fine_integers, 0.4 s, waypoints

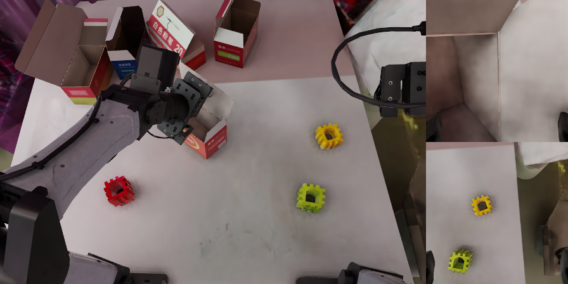R 277 -273 301, 46 0 -89, 0 -100 0, 98. L 366 72 115, 44 -39 -81, 63 -51 59, 89. Camera 2 -6 722, 42 7 -90, 3 -100 -6
27661,-27344,30058,30489,-18,7506,9820,36613,7248,11540,23005,10884,3316,8901

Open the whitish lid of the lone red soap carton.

27654,-27341,30057,30491,-17,7503,9820,36591,7618,11339,23274,11079,3369,8974
